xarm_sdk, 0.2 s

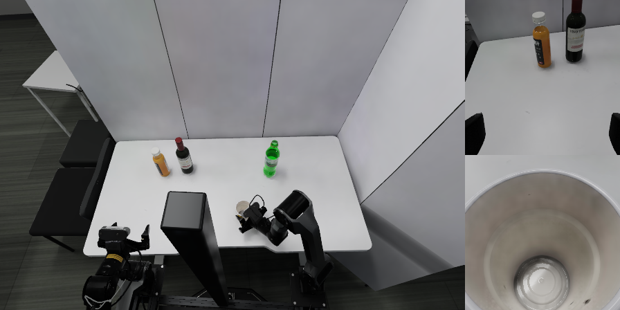R 259 -64 33, 61 56 -56, 68 -73 0, 55. L 113 312 273, 87 1 -49, -4 -99 -10, 100. Camera -171 -41 1096, 57 2 -82, 0 -100 -2
right.set_servo_cartesian([258.9, -63.8, 33.1, 179.7, -55.8, 43.0])
right.set_gripper_position(470)
left.set_servo_cartesian([113.1, 311.5, 272.8, -168.5, -60.2, -12.3])
left.set_gripper_position(850)

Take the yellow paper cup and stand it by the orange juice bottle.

right.set_servo_cartesian([257.6, -65.0, 36.5, 179.7, -55.6, 43.5])
right.set_gripper_position(446)
left.set_servo_cartesian([117.6, 306.8, 271.2, -169.4, -60.6, -13.7])
left.set_gripper_position(783)
